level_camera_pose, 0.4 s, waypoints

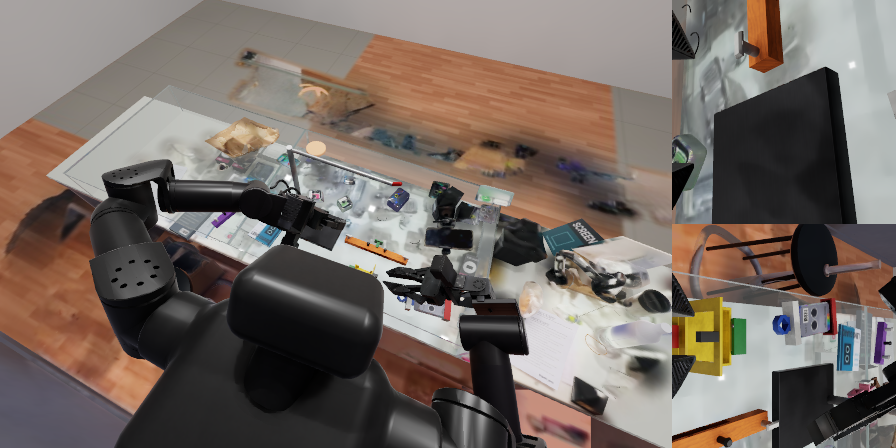R 154 791 278, -74 57 35, 42 0 91, 26. L -5 816 498, 50 78 39, -76 18 62, 68. Camera 894, 0 86 51, 100 0 0
R538698320426557535542500591026 L499704375550578539424518562068

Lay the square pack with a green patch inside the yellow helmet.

R538698320426557535542499591026 L504706385515582556401510512069
